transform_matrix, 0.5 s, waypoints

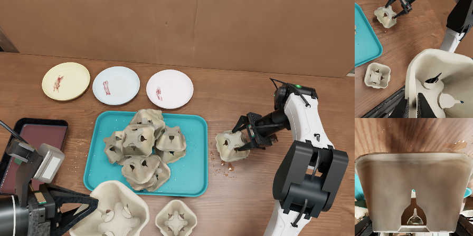R 386 -225 108, -12 60 -79, -96 -26 -5, 60. L 111 93 428, 33 -77 -55, -47 -64 61, 8. Camera 51 -42 847, 47 2 -88, 7 -100 2
right matrix: 0.236 -0.964 -0.122 0.386 -0.755 -0.261 0.602 -0.225 -0.612 -0.050 -0.790 0.108; gripper: 0.060
left matrix: 0.821 -0.466 0.329 0.111 -0.056 -0.640 -0.766 0.093 0.568 0.611 -0.552 0.428; gripper: 0.008

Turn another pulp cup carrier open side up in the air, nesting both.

right matrix: 0.684 -0.696 0.218 0.342 -0.681 -0.501 0.535 -0.197 -0.263 -0.514 -0.817 0.166; gripper: 0.054
left matrix: 0.822 -0.464 0.329 0.111 -0.055 -0.641 -0.765 0.093 0.566 0.611 -0.553 0.429; gripper: 0.000
